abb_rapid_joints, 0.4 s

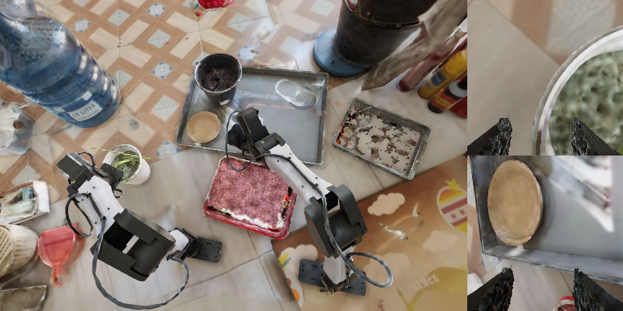R joints 41 117 88 -21 -12 57, 380 151 109, 33 57 -75, -9 -77 -63, 44. L joints 63 85 60 -41 1 -13, 158 533 110, 20 35 -91, 95 -28 11, 44. Camera 51 19 891, 32 14 -94, 19 -98 -9
T_ROB_R: MoveAbsJ [41.3,116.9,88.1,-21.0,-12.4,57.1], vmax, fine, tool0;
T_ROB_R: g_MoveTo 44.2;
T_ROB_L: MoveAbsJ [63.3,84.6,59.5,-40.7,1.1,-12.6], vmax, fine, tool0;
T_ROB_L: g_MoveTo 44.0;

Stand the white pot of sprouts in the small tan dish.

T_ROB_R: MoveAbsJ [40.4,106.9,76.7,-23.4,-11.7,53.8], vmax, fine, tool0;
T_ROB_R: g_MoveTo 58.3;
T_ROB_L: MoveAbsJ [62.7,85.4,58.9,-38.6,0.5,-13.2], vmax, fine, tool0;
T_ROB_L: g_MoveTo 43.6;
